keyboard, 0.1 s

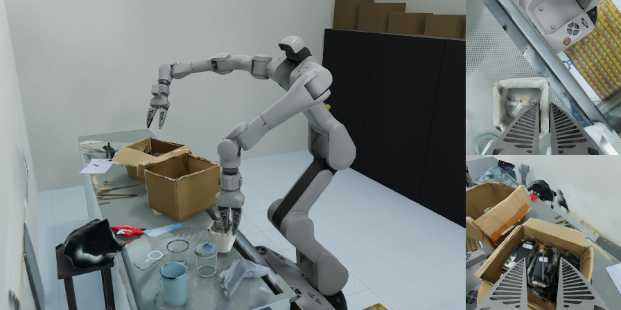R -418 612 2131, -14 75 -65, -98 1 22, 59. L -8 797 1355, 0 100 0, 97 0 -24, 17. Base. Camera 885, 0 34 94, 100 0 0

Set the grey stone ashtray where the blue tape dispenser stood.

R> z2 L> x17
